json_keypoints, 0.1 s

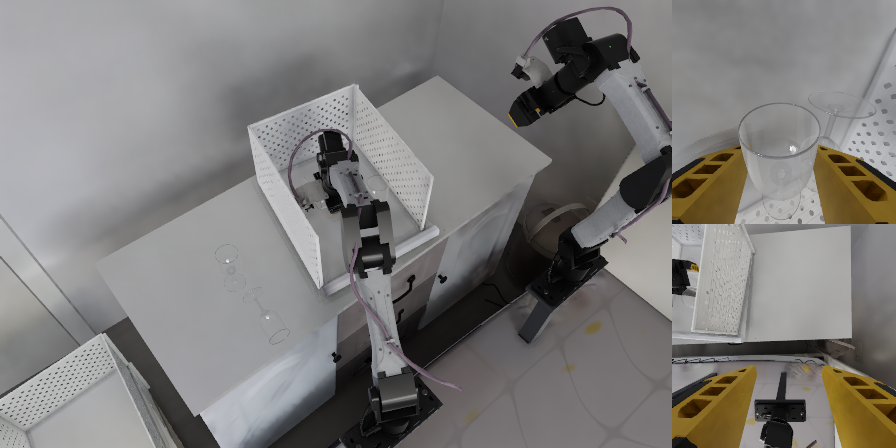R 271 -325 346, 44 0 -90, -2 -100 -1, 65. L 537 25 63, 38 -15 -91, 90 -18 40, 57. Camera -193 575 1169, 47 -37 -80, -61 -79 0
{"right": {"points": [218.4, -325.0, 453.2, 272.2, -282.7, 345.9, 270.5, -367.3, 345.1]}, "left": {"points": [492.1, 42.8, 172.7, 571.7, 17.9, 78.4, 502.7, 31.5, 47.7]}}

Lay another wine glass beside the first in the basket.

{"right": {"points": [218.1, -325.2, 453.1, 272.0, -282.9, 346.0, 270.5, -367.3, 345.1]}, "left": {"points": [494.0, 42.5, 171.1, 572.3, 17.1, 76.7, 508.1, 30.3, 47.3]}}
